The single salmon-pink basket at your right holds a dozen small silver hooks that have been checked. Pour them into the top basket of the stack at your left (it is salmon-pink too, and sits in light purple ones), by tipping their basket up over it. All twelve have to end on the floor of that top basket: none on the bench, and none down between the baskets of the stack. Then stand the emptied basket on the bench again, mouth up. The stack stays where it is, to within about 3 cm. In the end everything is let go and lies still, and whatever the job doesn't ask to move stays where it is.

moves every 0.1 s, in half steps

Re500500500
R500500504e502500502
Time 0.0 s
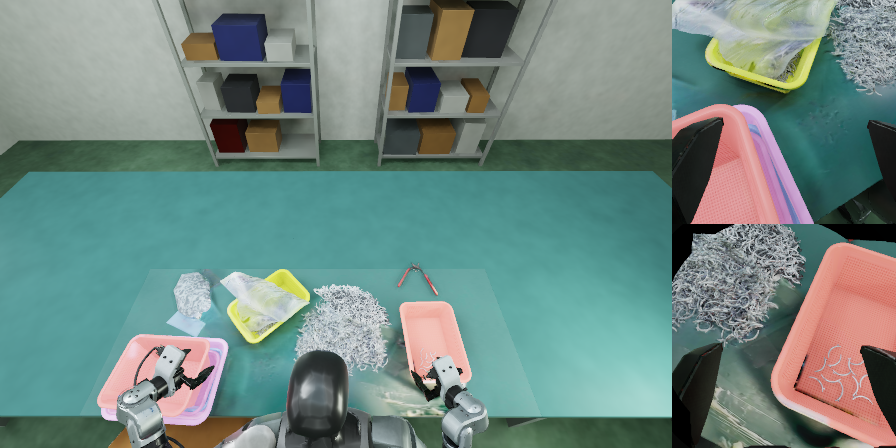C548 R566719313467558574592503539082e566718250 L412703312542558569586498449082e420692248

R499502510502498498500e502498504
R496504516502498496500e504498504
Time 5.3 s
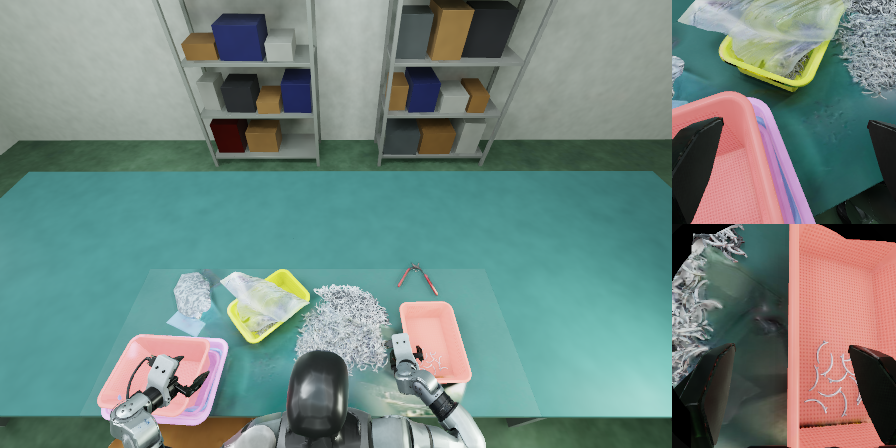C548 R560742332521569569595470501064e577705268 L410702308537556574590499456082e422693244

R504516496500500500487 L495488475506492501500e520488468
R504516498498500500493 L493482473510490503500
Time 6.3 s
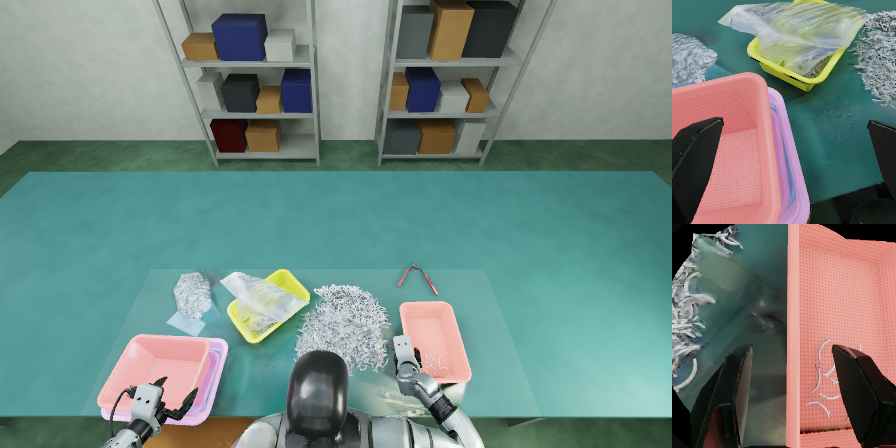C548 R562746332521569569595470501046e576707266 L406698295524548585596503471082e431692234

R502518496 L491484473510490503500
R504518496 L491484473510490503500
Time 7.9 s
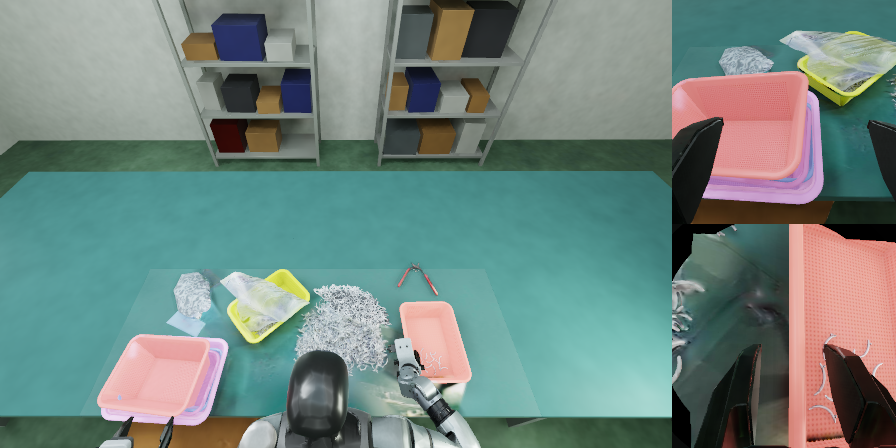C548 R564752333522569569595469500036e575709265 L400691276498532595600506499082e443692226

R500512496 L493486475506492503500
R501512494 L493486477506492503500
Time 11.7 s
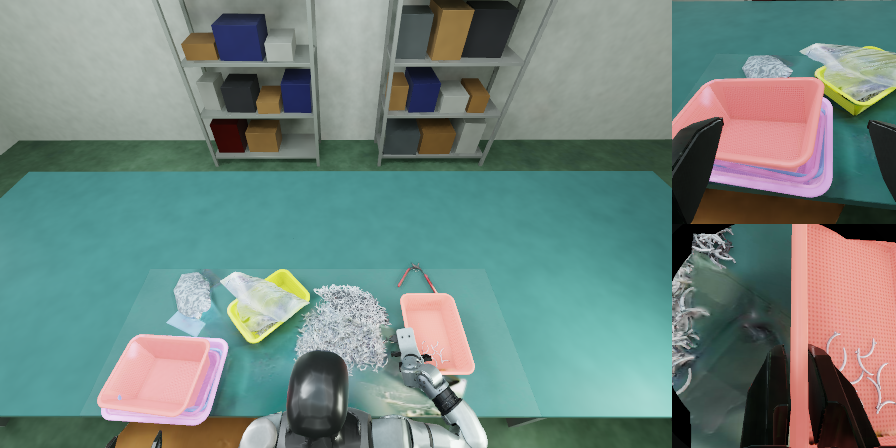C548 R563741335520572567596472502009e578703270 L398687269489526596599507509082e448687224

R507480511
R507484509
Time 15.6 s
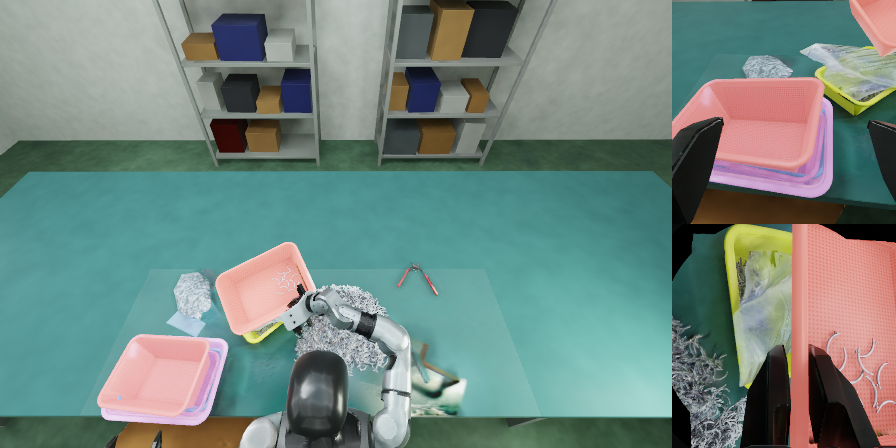C548 R467702348437574524452439563009e537680317 L398687269489526596599507509082e448687224

R510498497534484432493e449446492
R519492506534492437493e455452489
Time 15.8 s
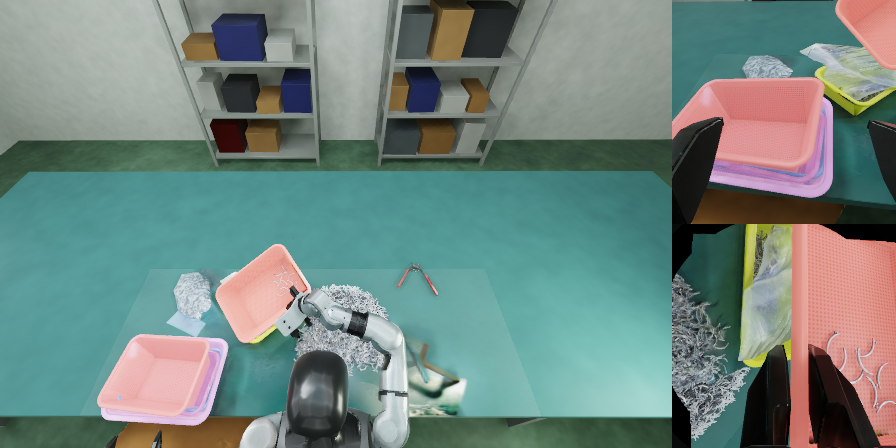C548 R468702347452583529437444554009e532675316 L398687269489526596599507509082e448687224

R523486511533496445493e461458485
R523482513530500453493e467464486
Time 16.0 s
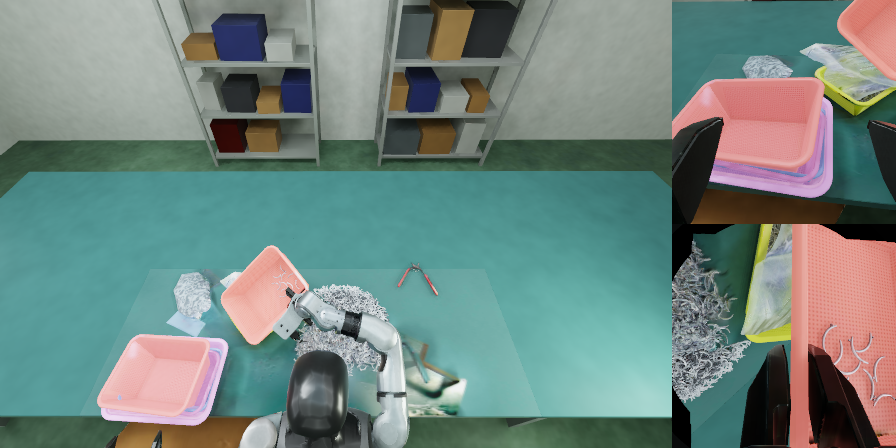C548 R469701347464586535427451548009e529672315 L398687269489526596599507509082e448687224

R521480513525502463493e473470487
R517482510519504472493e477478489
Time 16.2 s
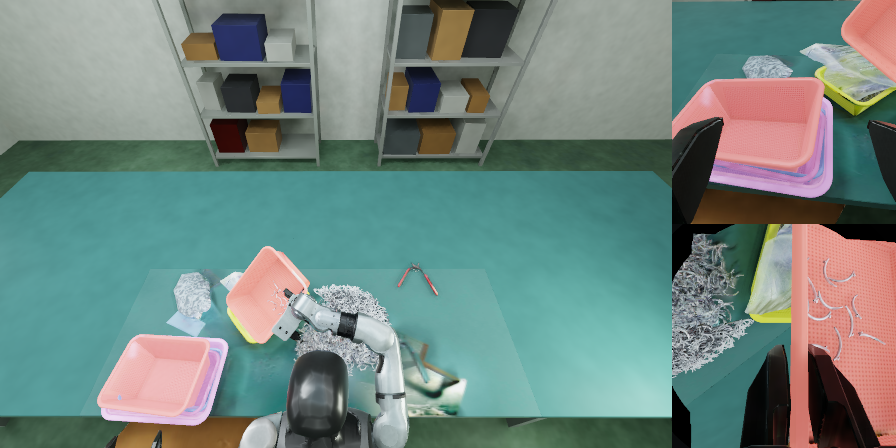C548 R471700347473587541422456544009e527669314 L398687269489526596599507509082e448687224

R511484509514504482493e485486492
R505490507509504491493e491492495
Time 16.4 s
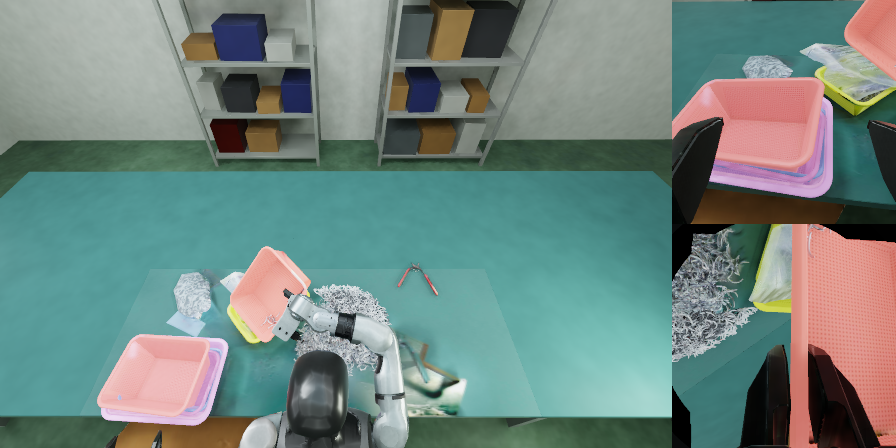C548 R472699348478587543420458543009e527669314 L398687269489526596599507509082e448687224

R501490506504504496493
R501490506
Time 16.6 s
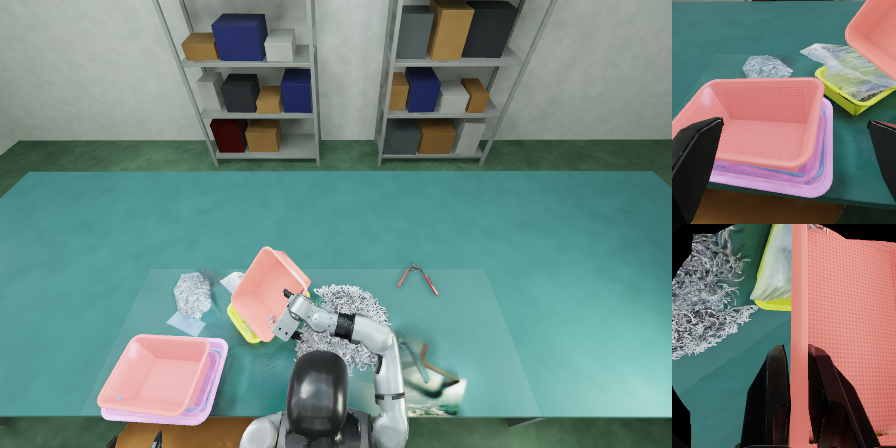C548 R472699348478587543420459543009e526669313 L398687269489526596599507509082e448687224

R499490506
R500492504
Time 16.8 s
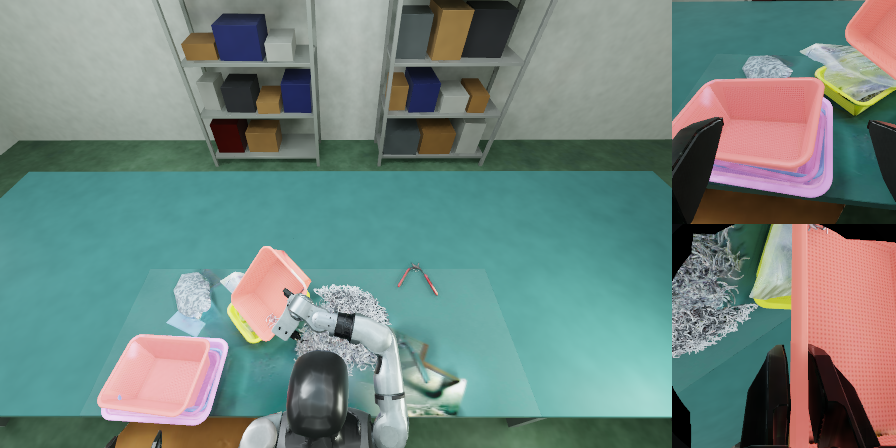C548 R472699348479587544420459544009e526668313 L398687269489526596599507509082e448687224

R500494504
hold
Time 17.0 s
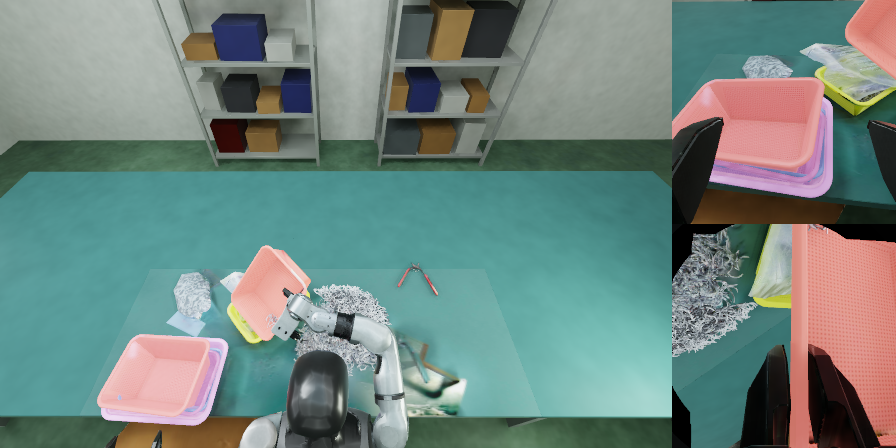C548 R472698348479587544420459544009e526668313 L398687269489526596599507509082e448687224

R500496502
hold
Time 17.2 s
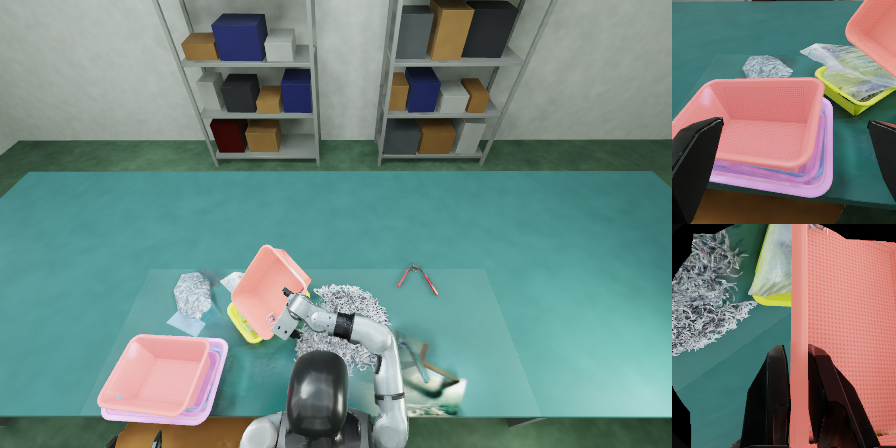C548 R472698349479587545420458544009e526668313 L398687269489526596599507509082e448687224

hold
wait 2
R490502501502496502493
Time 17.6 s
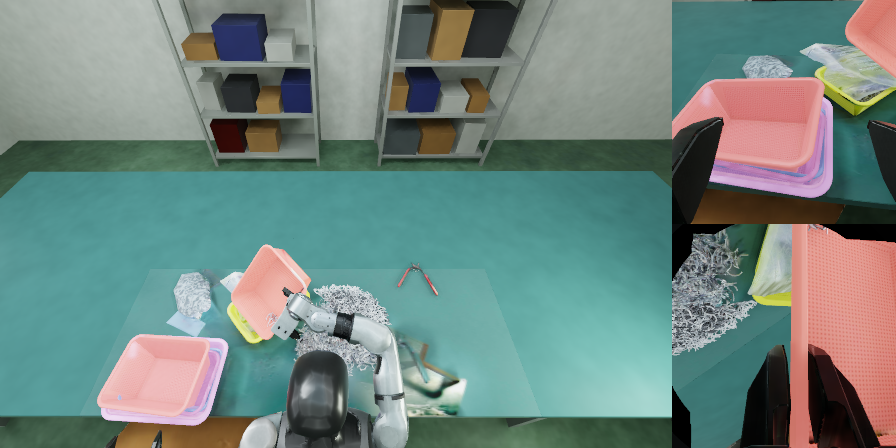C548 R472698348479587545420458544009e525668313 L398687269489526596599507509082e448687224

R480504500501494506493
R468506498501490510493
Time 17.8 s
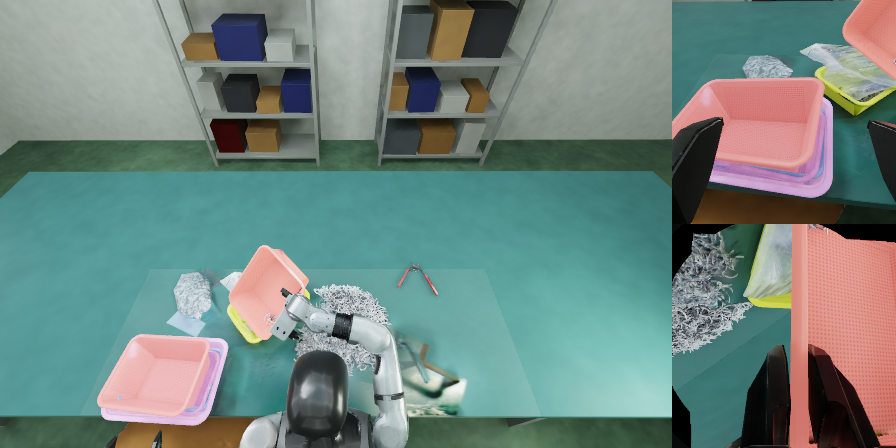C548 R470698348477586545420457542009e525668313 L398687269489526596599507509082e448687224

R466508500500490514493
R464508500498490514493e492500499
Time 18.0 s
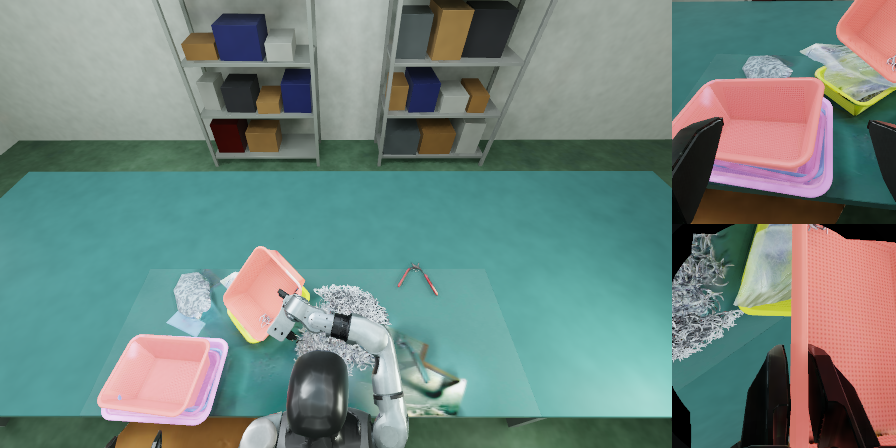C548 R467699348473585545421454539009e524669313 L398687269489526596599507509082e448687224

R474504499499494510493e494496497
R476508497497494510493
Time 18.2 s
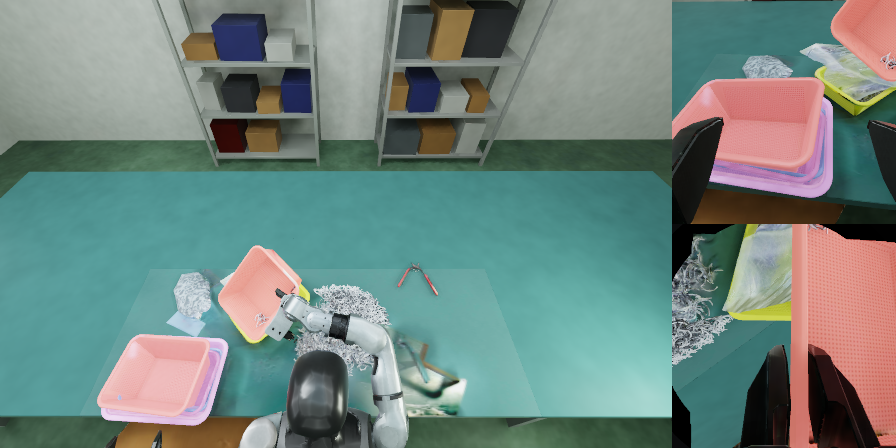C548 R465699348470584545421452538009e523669313 L398687269489526596599507509082e448687224

R472510495497492512493
R464508496498490514493
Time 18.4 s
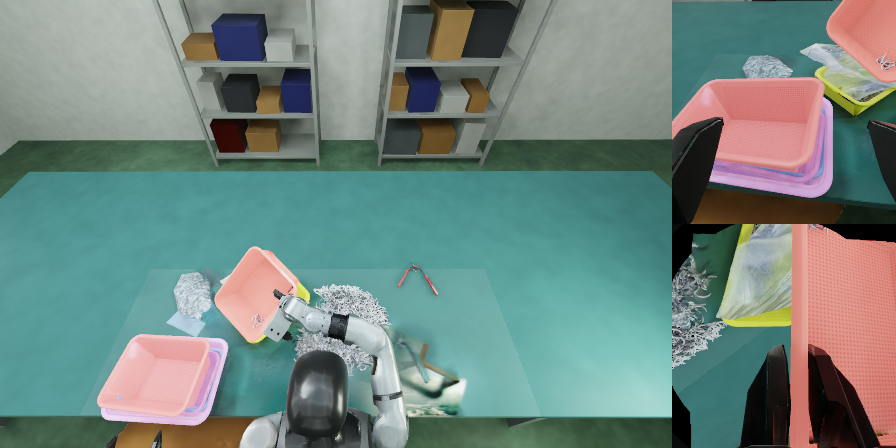C548 R462700348466583544422449536009e523669313 L398687269489526596599507509082e448687224

R472506495499492512493
R472504497499492512493
